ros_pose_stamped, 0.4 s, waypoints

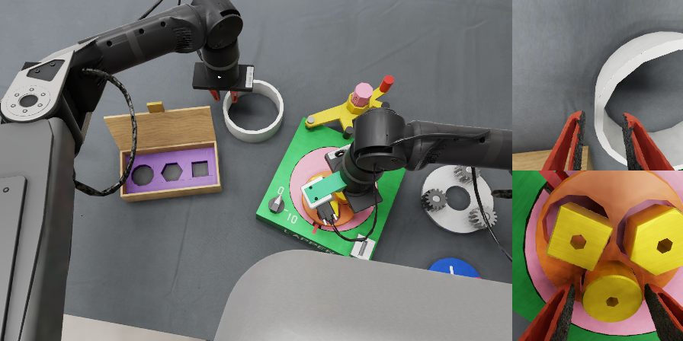R 379 -63 80, 1 -1 -100, 85 52 1, 52. L 539 186 62, -1 0 -100, 7 -100 0, 26. Camera 160 73 787, 31 4 -95, 13 -99 0
right_pose: {position: {x: 0.3790, y: -0.0629, z: 0.0797}, orientation: {x: 0.490, y: 0.872, z: 0.000, w: 0.006}}
right_gripper: {position: 0.0519}
left_pose: {position: {x: 0.5386, y: 0.1857, z: 0.0622}, orientation: {x: 0.999, y: 0.036, z: -0.003, w: 0.002}}
left_gripper: {position: 0.0256}

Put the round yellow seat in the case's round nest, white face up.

right_pose: {position: {x: 0.3786, y: -0.0617, z: 0.0738}, orientation: {x: 0.489, y: 0.872, z: -0.002, w: 0.005}}
right_gripper: {position: 0.0274}
left_pose: {position: {x: 0.5386, y: 0.1857, z: 0.0623}, orientation: {x: 0.999, y: 0.036, z: -0.003, w: 0.002}}
left_gripper: {position: 0.0262}
